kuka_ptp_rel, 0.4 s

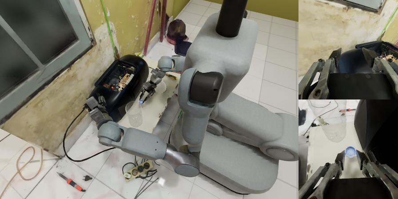R joints -71 74 1 112 -26 -31 -56, 310 92 82, 21 71 -67, 97 -22 7, 30. L joints 77 -67 -55 -109 -24 30 44, 505 293 259, 85 -47 -25, -44 -88 17, 57. Camera 7 528 921, 26 -47 -84, -87 -48 0

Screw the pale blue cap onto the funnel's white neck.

R: PTP_REL {A1 -0.91, A2 -3.52, A3 8.89, A4 -0.64, A5 12.15, A6 11.83, A7 -4.99}
R: GRIP(14.9)
L: PTP_REL {A1 1.07, A2 3.64, A3 -0.66, A4 -0.11, A5 -8.94, A6 4.93, A7 5.27}
L: GRIP(56.1)
